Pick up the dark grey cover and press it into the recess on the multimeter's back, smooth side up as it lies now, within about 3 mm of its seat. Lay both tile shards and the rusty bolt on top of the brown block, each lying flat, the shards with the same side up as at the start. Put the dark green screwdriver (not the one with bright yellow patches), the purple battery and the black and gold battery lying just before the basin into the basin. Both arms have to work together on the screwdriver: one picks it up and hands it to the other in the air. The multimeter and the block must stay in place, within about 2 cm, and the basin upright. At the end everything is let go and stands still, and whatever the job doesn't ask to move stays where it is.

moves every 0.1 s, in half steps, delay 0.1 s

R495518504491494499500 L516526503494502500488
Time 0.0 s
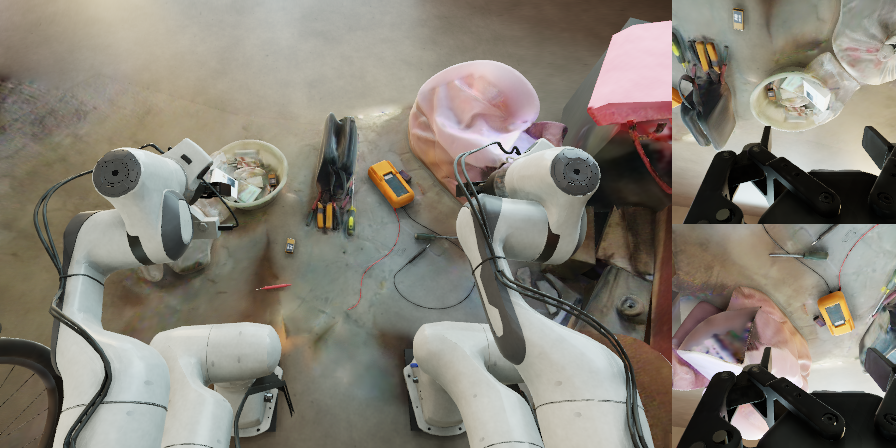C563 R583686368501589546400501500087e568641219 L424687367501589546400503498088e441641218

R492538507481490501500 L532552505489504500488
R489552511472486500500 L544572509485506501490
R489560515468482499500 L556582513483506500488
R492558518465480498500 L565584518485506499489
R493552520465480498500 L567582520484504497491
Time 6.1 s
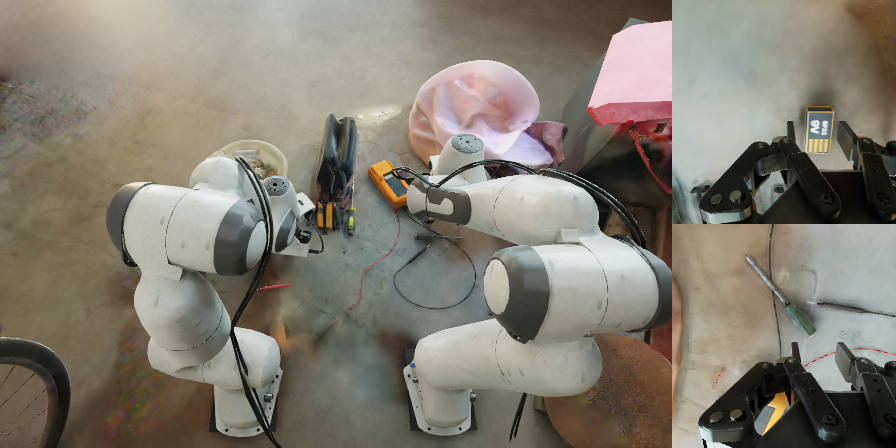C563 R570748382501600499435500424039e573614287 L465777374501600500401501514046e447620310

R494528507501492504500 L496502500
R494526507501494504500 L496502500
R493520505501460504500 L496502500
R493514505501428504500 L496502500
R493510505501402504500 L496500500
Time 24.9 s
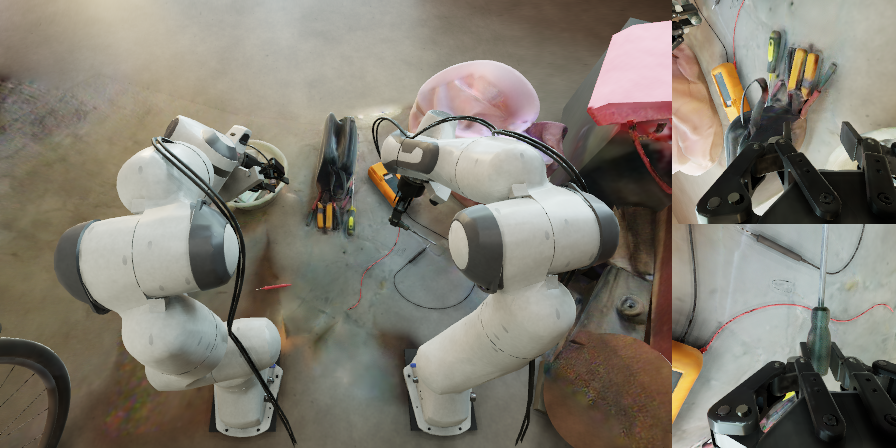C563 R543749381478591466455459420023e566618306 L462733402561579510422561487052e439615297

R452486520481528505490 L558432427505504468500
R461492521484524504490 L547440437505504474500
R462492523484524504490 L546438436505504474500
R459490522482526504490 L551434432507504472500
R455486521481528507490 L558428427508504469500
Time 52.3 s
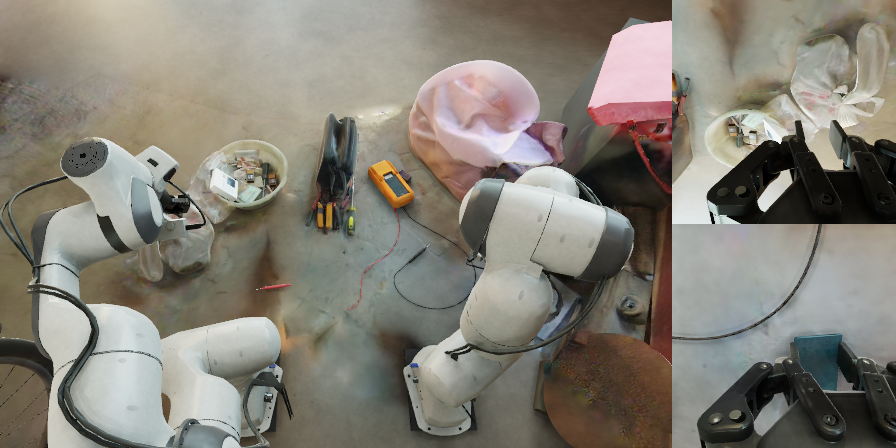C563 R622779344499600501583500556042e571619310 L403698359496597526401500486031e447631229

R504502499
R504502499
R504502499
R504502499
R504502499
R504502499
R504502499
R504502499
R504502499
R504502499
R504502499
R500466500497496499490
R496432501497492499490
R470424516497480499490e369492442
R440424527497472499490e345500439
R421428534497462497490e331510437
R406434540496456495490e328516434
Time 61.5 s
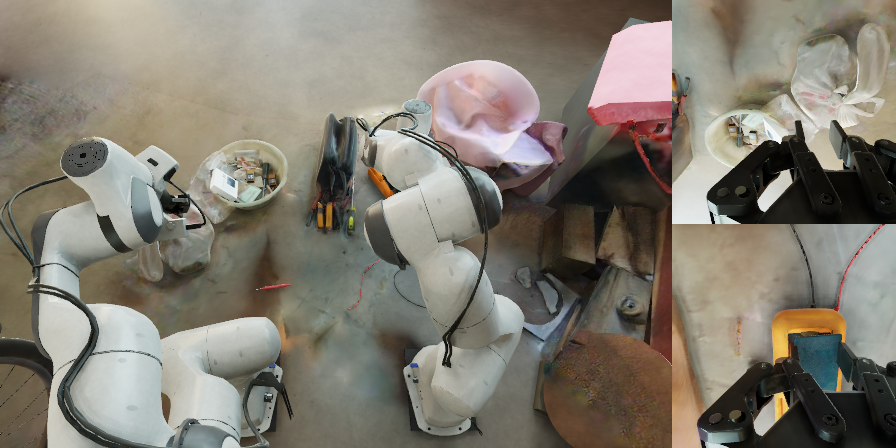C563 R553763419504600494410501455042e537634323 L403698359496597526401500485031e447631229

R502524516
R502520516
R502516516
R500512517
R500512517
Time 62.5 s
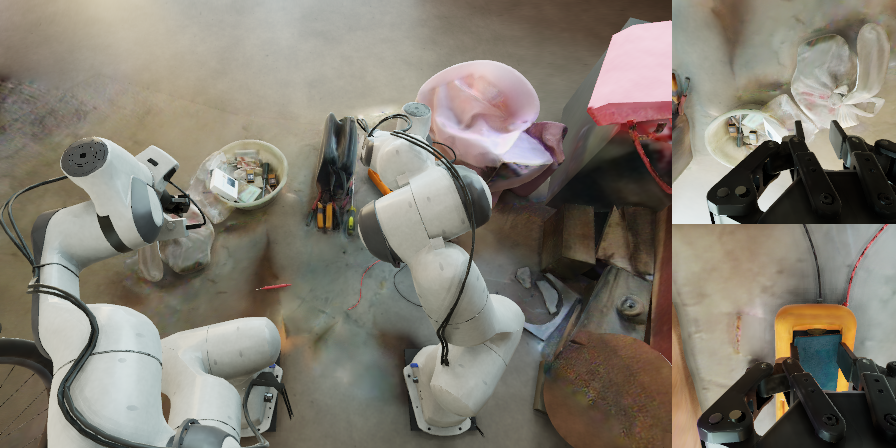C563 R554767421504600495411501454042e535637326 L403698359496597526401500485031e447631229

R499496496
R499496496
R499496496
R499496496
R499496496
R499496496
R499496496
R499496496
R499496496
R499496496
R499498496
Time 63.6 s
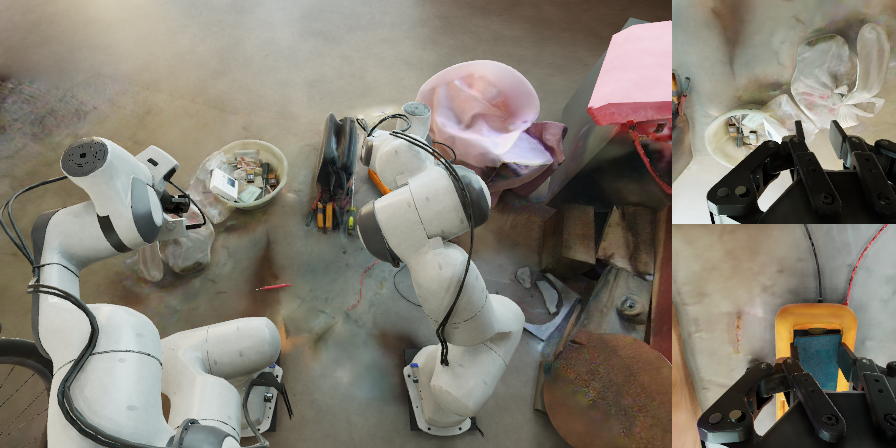C563 R554767421504600494411501454042e534638326 L403698359496597526401500485031e447631229

hold
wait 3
R501500497498500501520
R501500497498500501520
R501500497500500500520
R500500500500500500513
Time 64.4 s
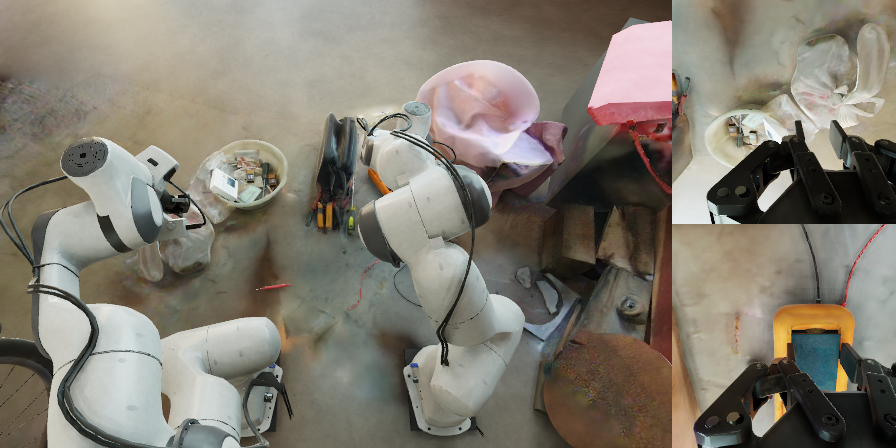C563 R553767421503600494411500454052e535637326 L403698359496597526401500485031e447631229

hold
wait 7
R497488510
R492476518
R479476542508500504465
R473480559512500504465
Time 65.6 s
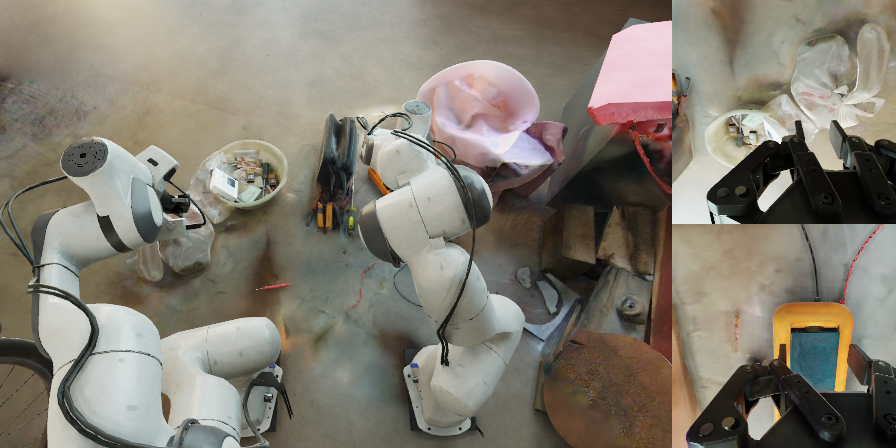C563 R553765422503600494411500454059e535637326 L403698359496597526401500485031e447631229

R475488554510500505468
R481498541508500504460
R490506530505500502461
R496508523504500500470
R497508520504500500479
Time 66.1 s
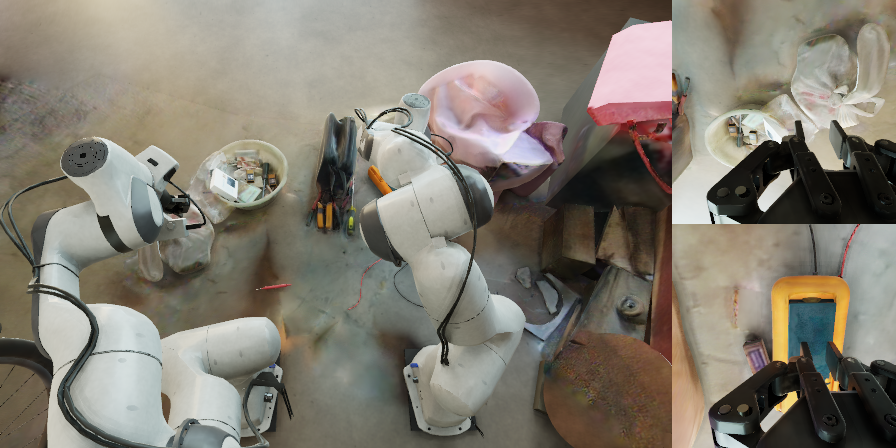C563 R550762427500600498411499453016e535637326 L403698359496597526401500485031e447631229

R497508520504500500488
R497508520
R498508518
R501508515
R501506508
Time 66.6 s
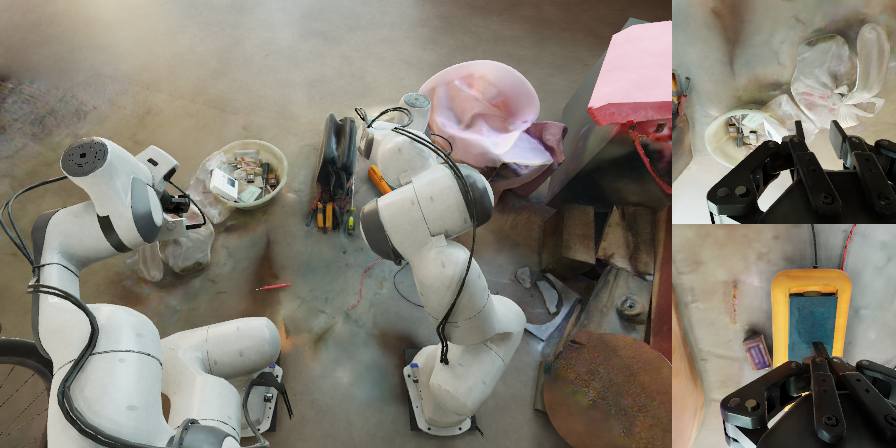C563 R549763428499600499411499454000e535638327 L403698359496597526401500485031e447631229

R501504504
hold
hold
hold
R499502498
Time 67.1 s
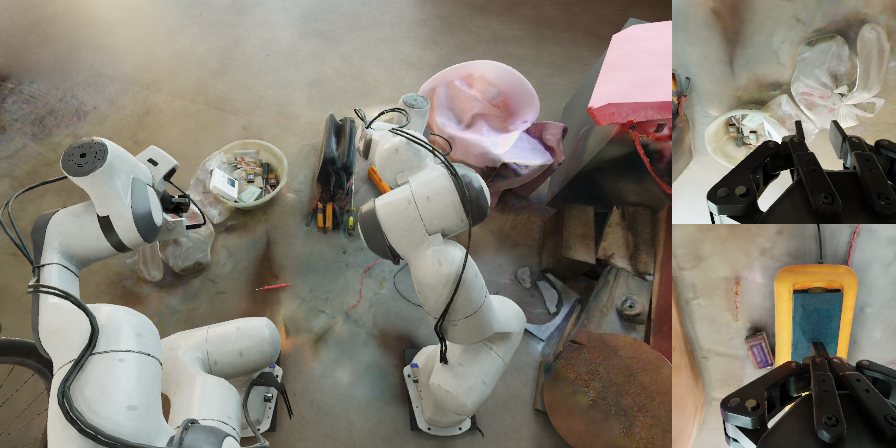C563 R549764429500600500411500453000e535639327 L403698359496597526401500485031e447631229

R499508498
R501512497
R501518497
R501520497
R501520497
R502520499
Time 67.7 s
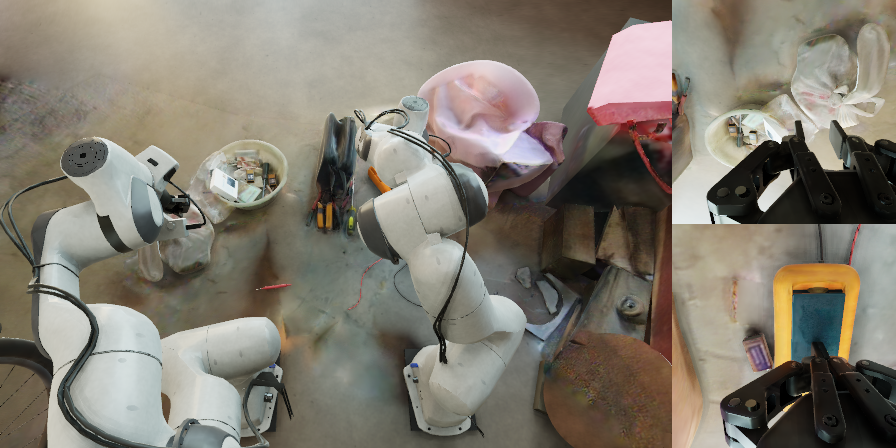C563 R549766429500600500411500454000e534640328 L403698359496597526401500485031e447631229

R502520499
R502524499
R500526500
R500524500
R499530498
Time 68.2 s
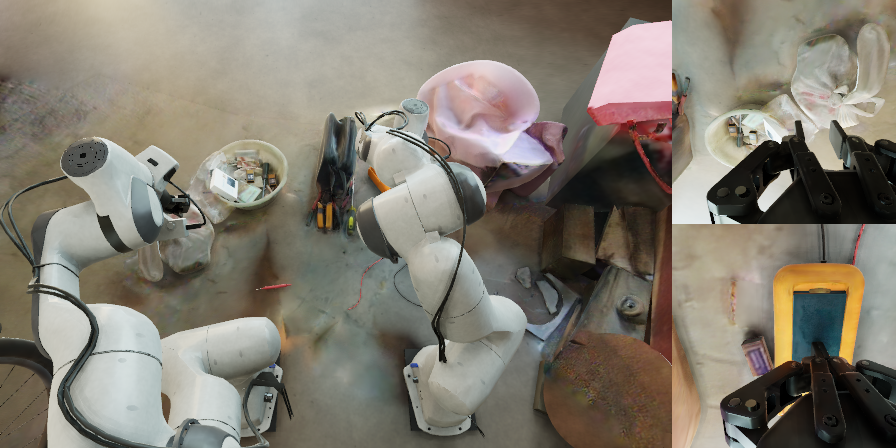C563 R549768429499600500411499453000e534640329 L403698359496597526401500485031e447631229

R499536498
R499542498e482526513
R499542498e482526513
R499542498
R500542496
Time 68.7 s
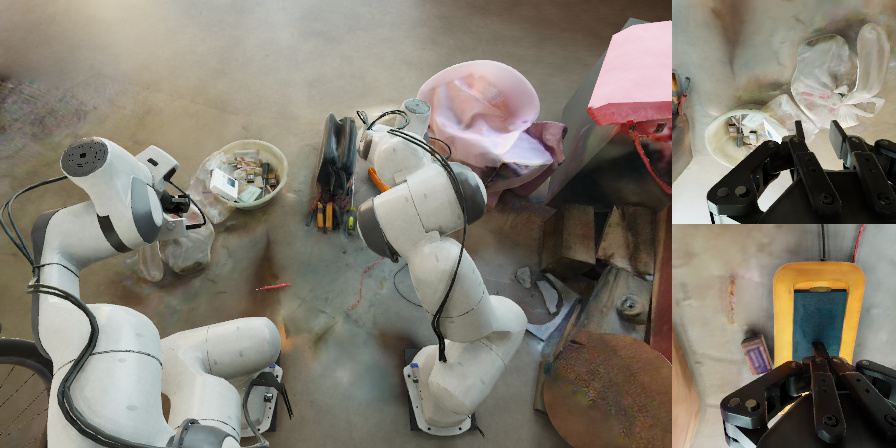C563 R549768430498600500412498453000e534640329 L403698359496597526401500485031e447631229

R500542496498500494500
R500540496498500494500
R500542496498500494500
R500542496498500494500
R500540496498500494500
R500542496498500494500
R500540496498500494500
R500540496498500494500
R500542496498500494500
R500508496498500494500
R500476496498500494500
R500450496498502494500
R502424495498504494500
R509422496500518496514
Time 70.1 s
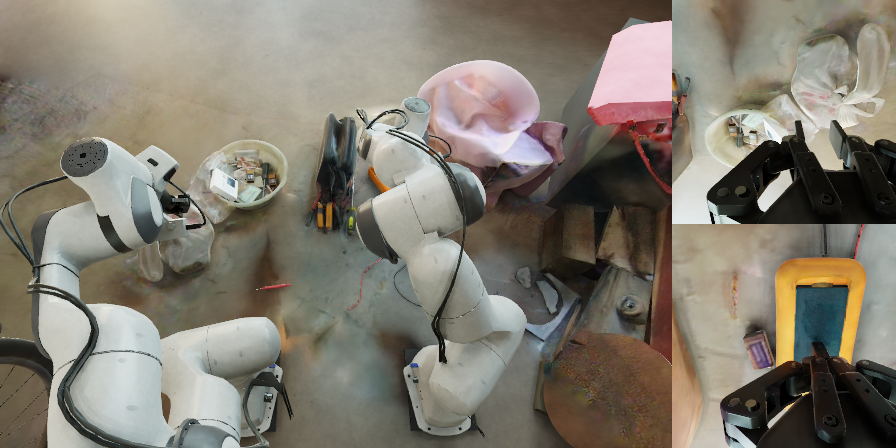C563 R549765431498600502412499453000e534640328 L403698359496597526401500485031e447631229

R516428498506532498500
R526450501506542498523
R536472504507548497514e489492483
R538488505507546497533e483502489
R534498506509544496526
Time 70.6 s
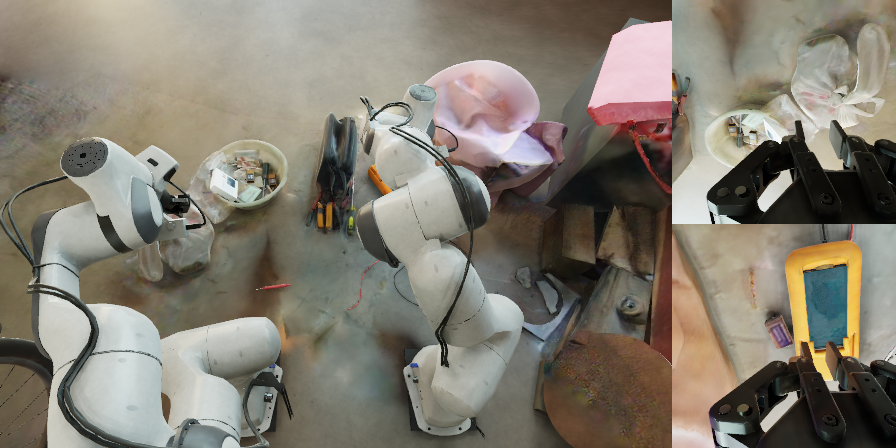C563 R553755436500600508405502470025e534638326 L403698359496597526401500485031e447631229

R528504507509538495518
R520506501504528494510
R516506498504524494516
R517504500504522494515
R518500504505524496515
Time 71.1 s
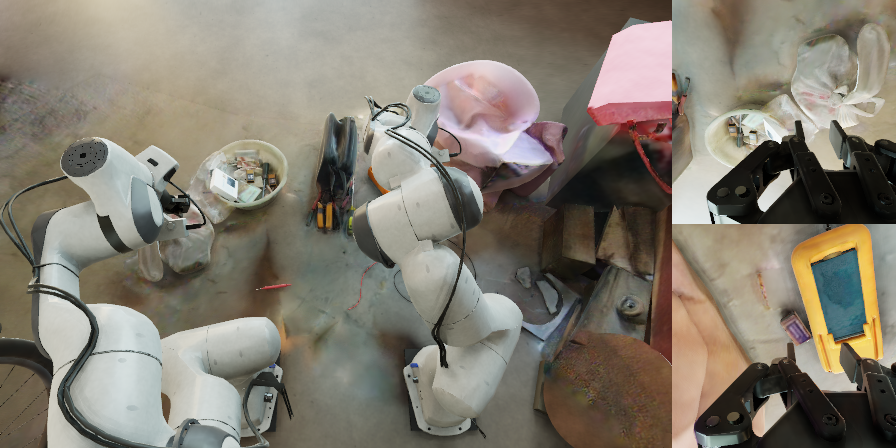C563 R557756438502599512401504486051e532639326 L403698359496597526401500485031e447631229

R518500504505524496507
R519500506505524496500
R516500503505520496500
R511500500504552500500
R506498498505586507500
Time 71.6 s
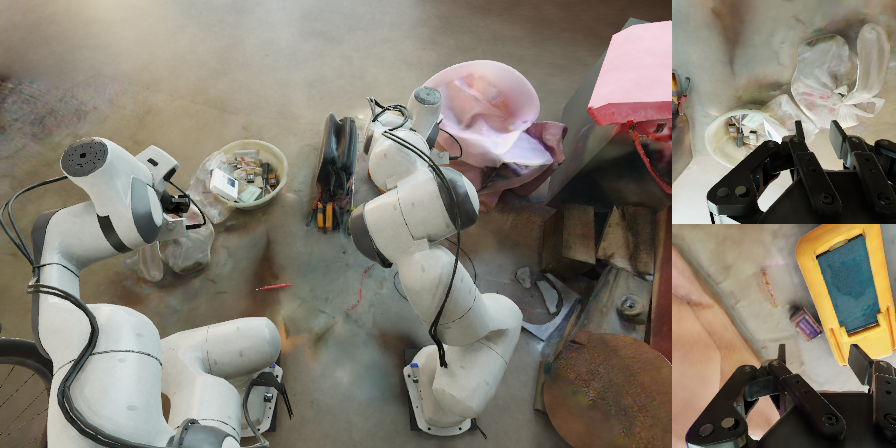C563 R560756440504599515400505498062e530641326 L403698359496597526401500485031e447631229

R502498495507610512500
R501500491506622515500
R500500489504626516500
R502500489502630516500e442544488
R503498490500594511500e454536492
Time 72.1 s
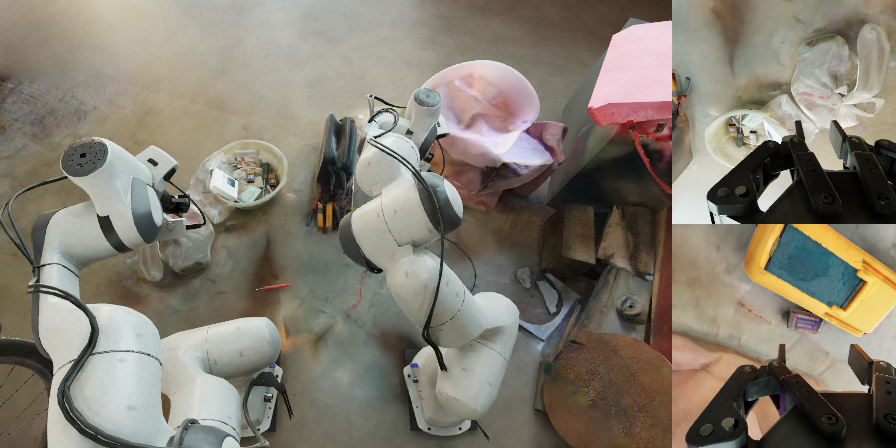C563 R560756441505598517420494560062e525644326 L403698359496597526401500485031e447631229

R504498492500556504500
R504498492498528501500
R503498490496518501500
R504496488496512501500
R502494489496510501500
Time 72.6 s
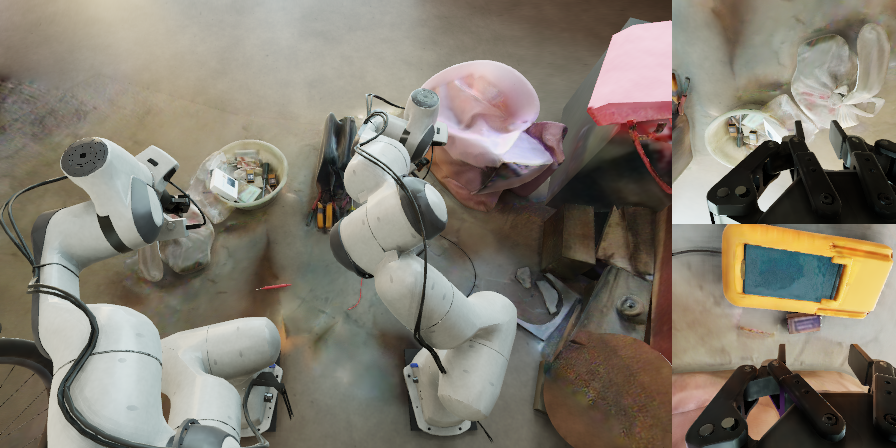C563 R560756441506598517441490580062e521648325 L403698359496597526401500485031e447631229

R500494489496508501500
R499498492
R498500494
hold
hold
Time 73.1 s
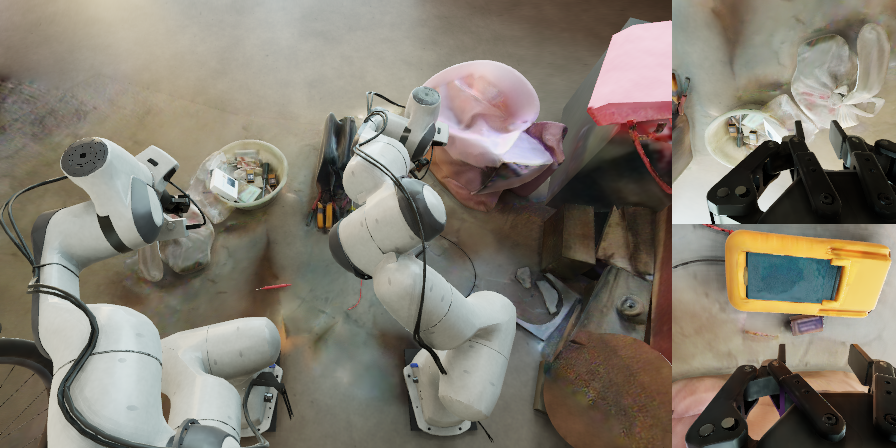C563 R560756440506599515444491583062e520648325 L403698359496597526401500485031e447631229

hold
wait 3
R504528505
R504558509
R506582515
R507570519
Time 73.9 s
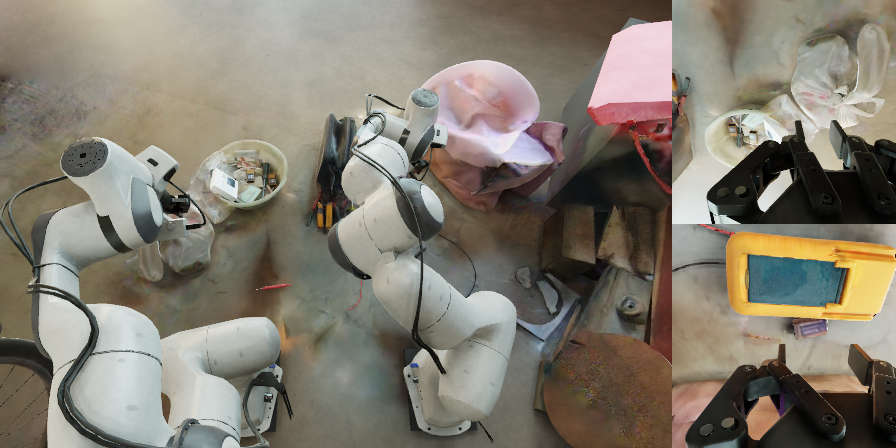C563 R560759439506599514445492583062e520650326 L403698359496597526401500485031e447631229

R511566524503496497500
R508554527506494498500
R504548526506494500500
R503538525506494500500
R502534523506494500500
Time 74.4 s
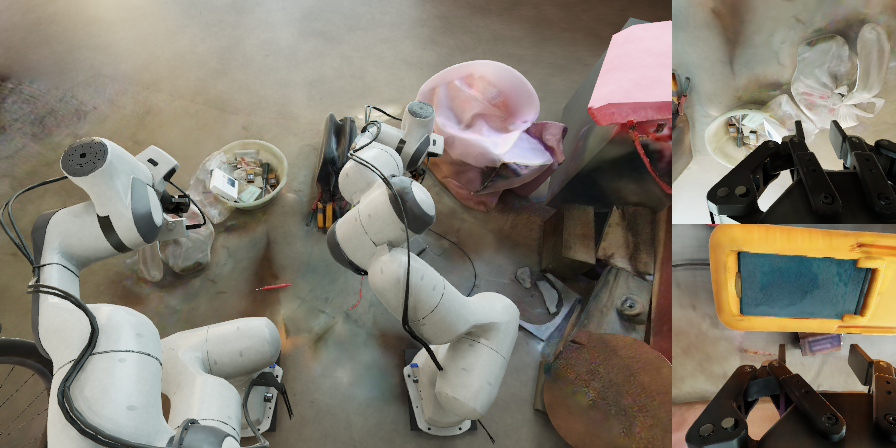C563 R561770440507599512446494584062e519656330 L403698359496597526401500485031e447631229

R502528523505494502500
R500526523505494502500
R501520521505494502500
R501520521507494502500
R501520521507494502500
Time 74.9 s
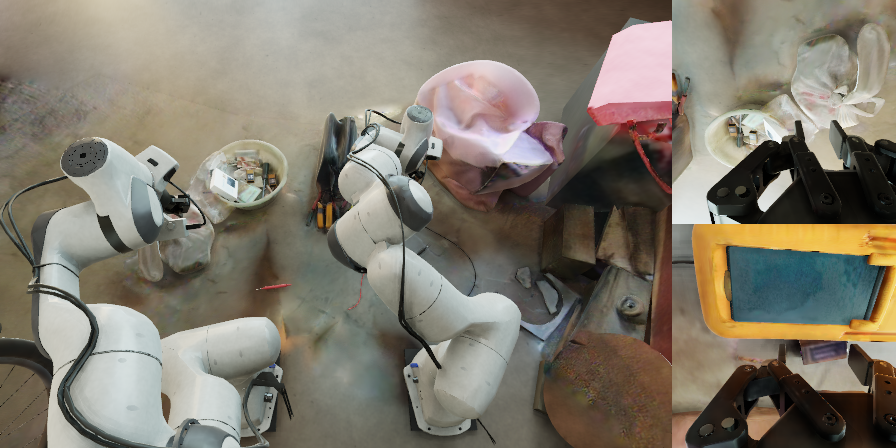C563 R561775440507599512446494584062e519659333 L403698359496597526401500485031e447631229

R501516519506494500500
R501514519506494500500
R499512520506494500500
R500510517505494502500
R500508517505494502500
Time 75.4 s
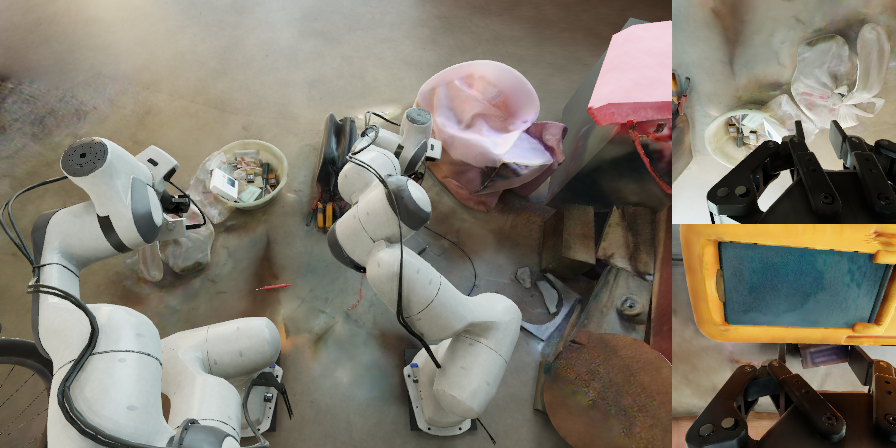C563 R561777441508599512446494584062e519661333 L403698359496597526401500485031e447631229

R500506517505494502500e505504507
R499504515507494502500
R499502515505494502500
R500502513504496500500
R501502508
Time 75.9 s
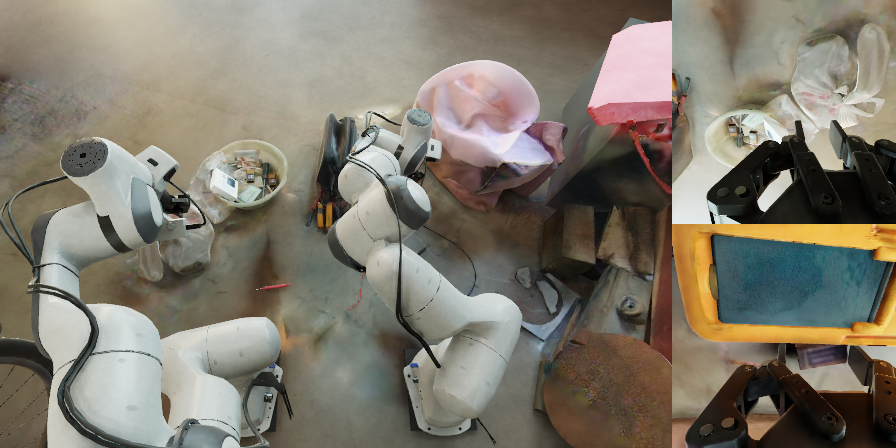C563 R562778442507599513445492583062e519662334 L403698359496597526401500485031e447631229

R500500504
hold
hold
hold
R499500498500500500460
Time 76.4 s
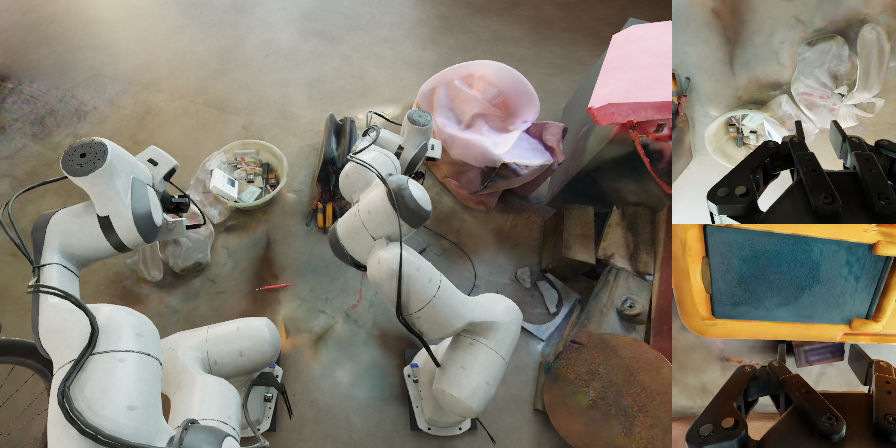C563 R562778443507599515444492582062e519662335 L403698359496597526401500485031e447631229

R499500498500500500460
R499500498500500500460
R499500498500500500460
R499500498500500500460
R499500498500500500460
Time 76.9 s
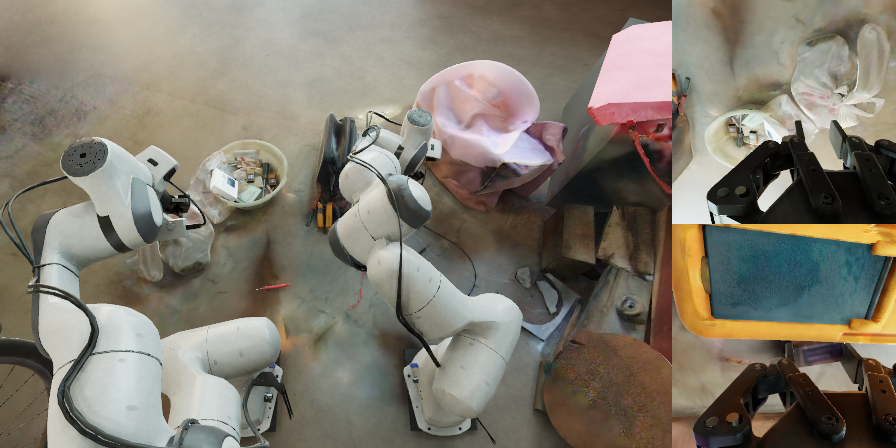C563 R562778443507599515444491582049e519661334 L403698359496597526401500485031e447631229

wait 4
R499464496
R496426495500498500490
R486382490498492501490
R475352479492488501490
R455342466488486502490
R441344458487488505490
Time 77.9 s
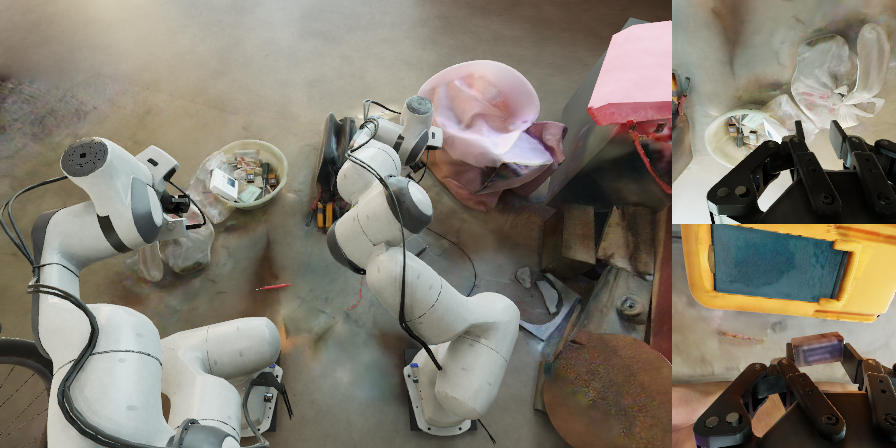C563 R559764446508598517440491579049e518657330 L403698359496597526401500485031e447631229

R420362451486488503490
R404380449486490503490e493444430
R403410451485492501490e488462440
R410432459487494499490
R421448466488496496490
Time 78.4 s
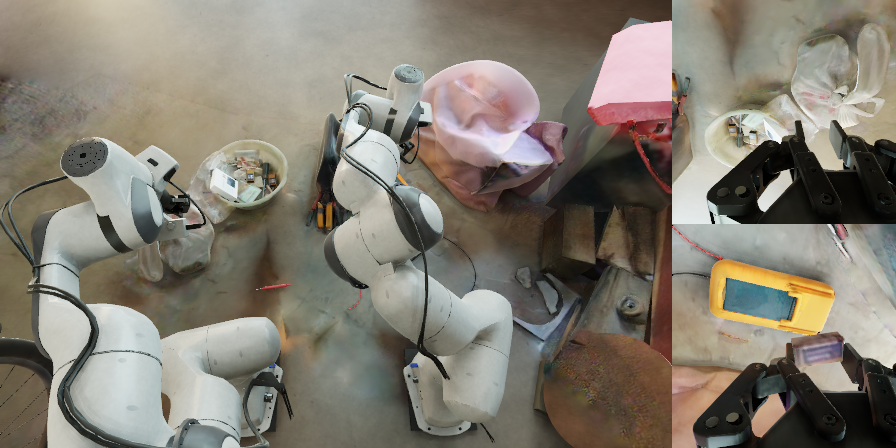C563 R542741442502599514431491572049e518646319 L403698359496597526401500485031e447631229

R452464473489500493490
R452466475489500493490
R446464475490500495490
R433460476490498495490
R449464479492500495490
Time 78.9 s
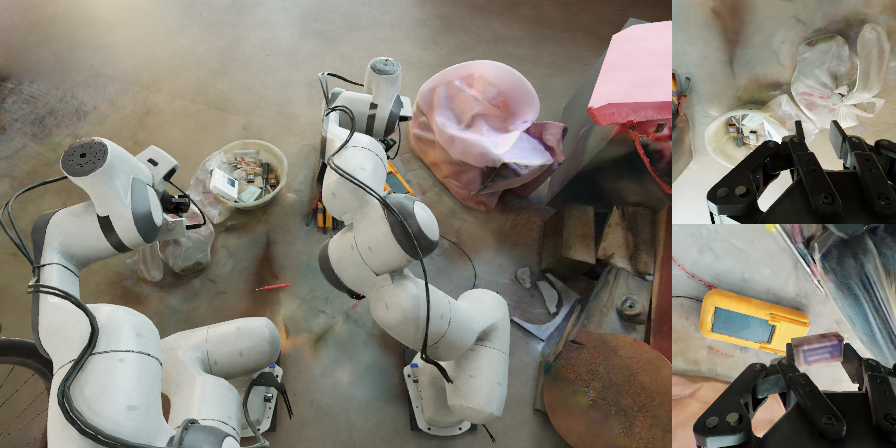C563 R527736439502599511427494568049e515645314 L403698359496597526401500485031e447631229

R445466478491500493490
R441468475491500493490
R431468475489500493490
R447474479491502493490
R444480481491500493490
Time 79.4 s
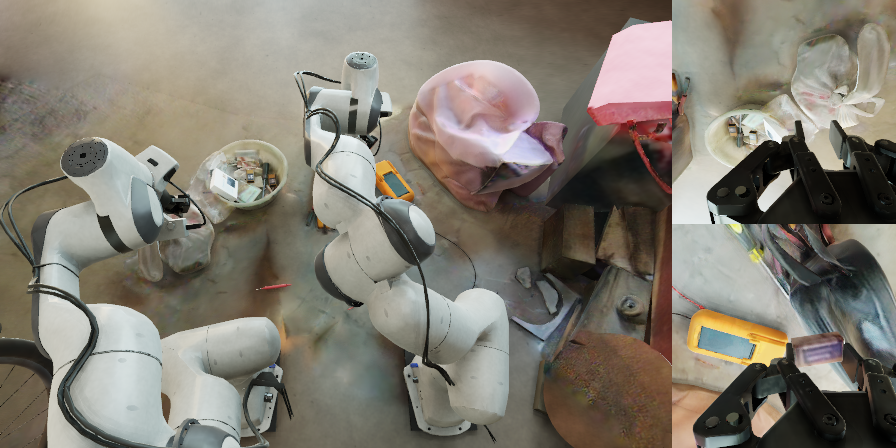C563 R512732436501600509423495564049e514645312 L403698359496597526401500485031e447631229

R442484481491500493490
R431486481490498491490
R449488485492500490490e483520500
R447492484493500488490e479526501
R443496485493500488490
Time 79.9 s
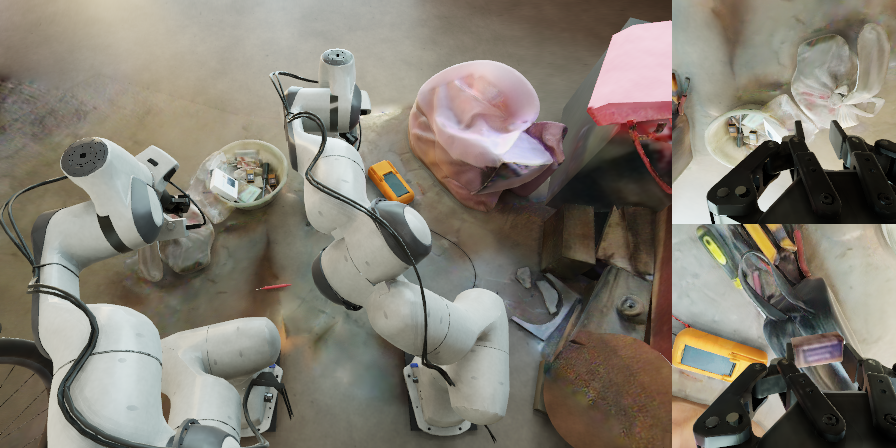C563 R498730434499600507420495560049e512646311 L403698359496597526401500485031e447631229

R430500484493500488490
R445498489494502489490
R443502490494500489490
R440506488494500489490
R429508486493500492490
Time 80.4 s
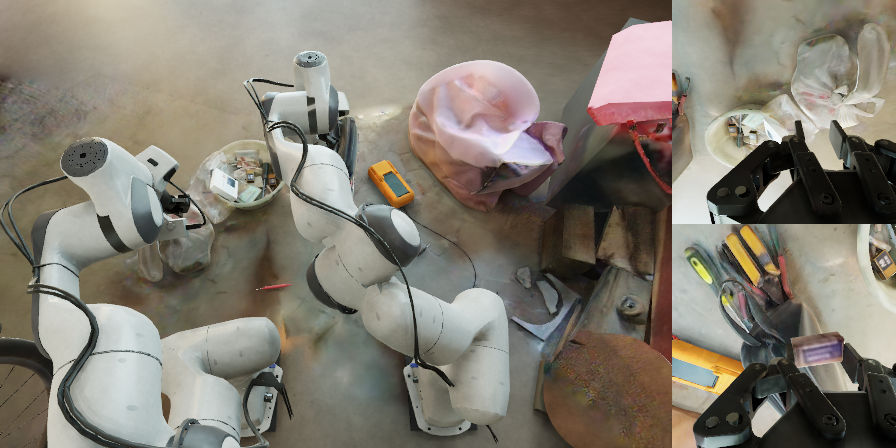C563 R484731431501600505417498555049e509650311 L403698359496597526401500485031e447631229

R446506493495502491490
R444510493495502491490
R440514495493500492490
R429516493493500492490
R445512497495502493490
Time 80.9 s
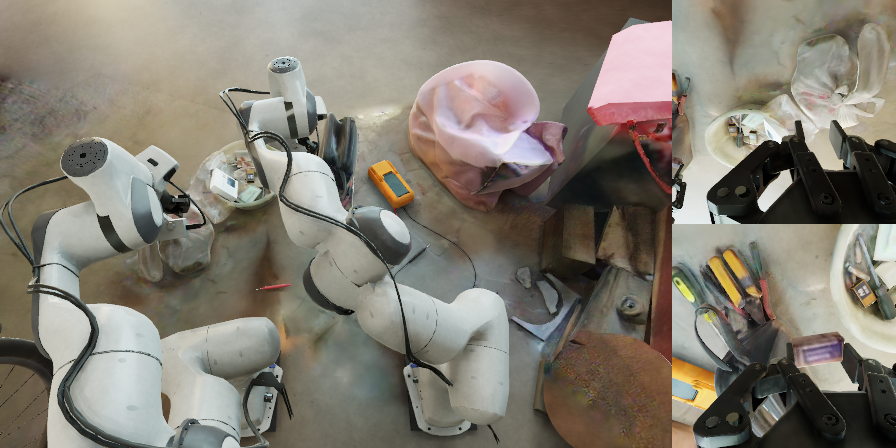C563 R472733428502600504414500552049e507654312 L403698359496597526401500485031e447631229

R444516498495502493490
R438520495495500491490
R427524493493498492490
R443518496495500493490
R439520497495500493490
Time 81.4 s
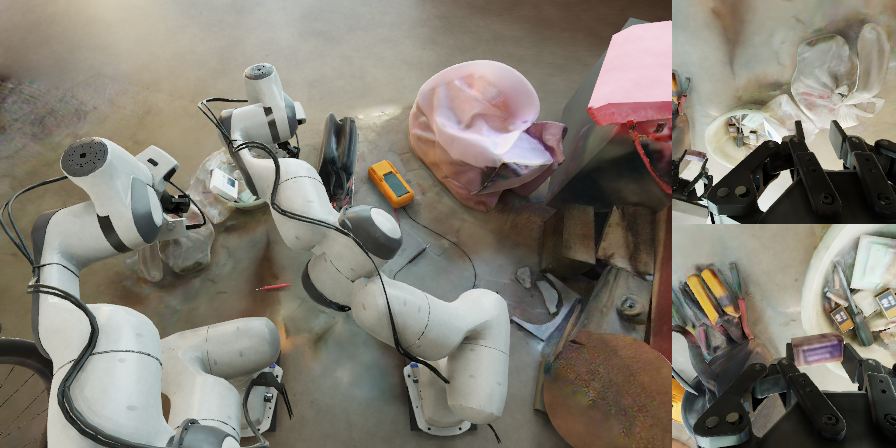C563 R457738426503600501411502546049e505661316 L403698359496597526401500485031e447631229

R437520496495500491490
R425522494495500491490
R444516498497502493490
R444526500497500493490
R442536498496500491490e537606593
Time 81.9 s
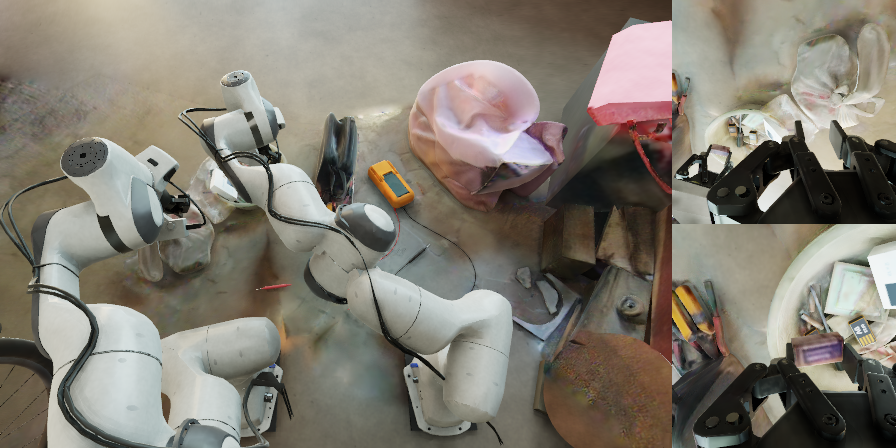C563 R443743424503600499409503542049e505671323 L403698359496597526401500485031e447631229

R434542495495498491490
R453534501499500492490
R465546503506496493490
R477522500508496493490
R492510496507500491490
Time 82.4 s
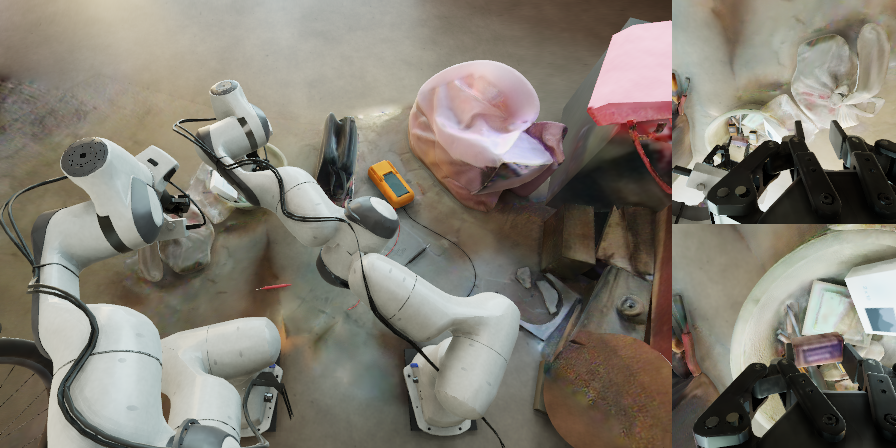C563 R433752423502600496408503538049e510684334 L403698359496597526401500485031e447631229

R506498498507504489490
R514490503505506490490
R518488504505506490490
R521490505503508490490
R516492503504506492490
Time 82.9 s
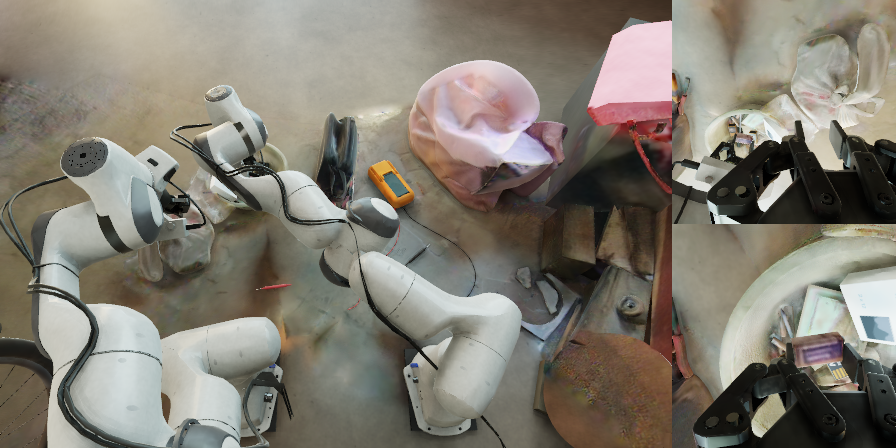C563 R432754422503600498407504538049e511689336 L403698359496597526401500485031e447631229

R506496500502504495490
hold
R497500497
hold
hold
